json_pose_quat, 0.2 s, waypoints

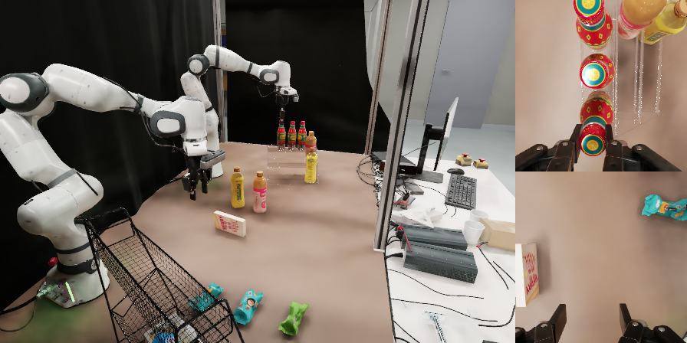R 304 -237 271, 0 -1 -100, -25 -97 1, 60. L 412 679 329, 1 0 -100, 27 -96 0, 27. Camera 810 -1182 805, -26 88 -39, 96 28 0
{"right": {"position": [0.304, -0.237, 0.271], "rotation": [0.003, 0.992, -0.124, -0.002], "gripper": 0.060}, "left": {"position": [0.412, 0.679, 0.329], "rotation": [0.001, -0.991, -0.135, -0.003], "gripper": 0.027}}

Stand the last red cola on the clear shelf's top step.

{"left": {"position": [0.415, 0.681, 0.325], "rotation": [0.001, -0.990, -0.139, -0.002], "gripper": 0.060}}
